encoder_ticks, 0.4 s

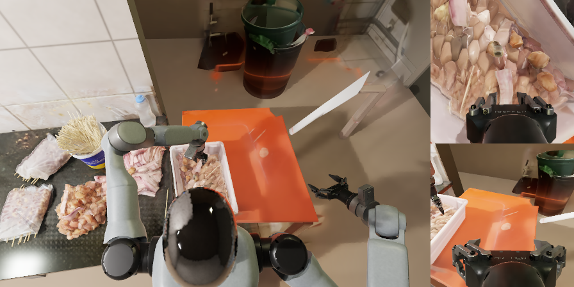R joints -143 47 111 121 55 -32 -50, 298 -459 237, 74 33 -59, 38 -92 -3, 102. L joints 146 79 -73 -78 25 -43 30, 505 43 -10, 0 0 -100, 46 89 0, 40. Camera -91 -23 1201, 51 -1 -86, -3 -100 0
420,2586,3306,3423,2670,1682,1483,102,3711,2944,1217,1157,2332,1563,2394,40

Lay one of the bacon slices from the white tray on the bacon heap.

420,2586,3306,3423,2670,1682,1483,102,3712,2948,1218,1162,2330,1560,2394,40
